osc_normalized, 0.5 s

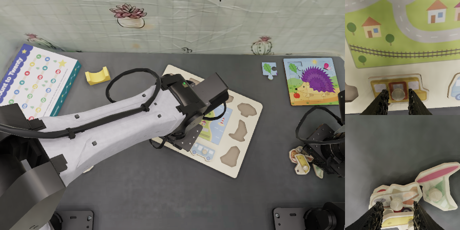R 157 -317 27, 1 1 -100, -76 -65 -1, 32. L 209 18 25, -1 1 -100, -53 -85 0, 22. Camera 82 33 627, 29 -2 -96, -1 -100 1

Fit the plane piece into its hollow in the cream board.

[0.002, 0.000, -0.004, 0.000, 0.000, 0.000, 0.32, 0.001, -0.002, 0.002, 0.000, 0.000, 0.000, 0.54]
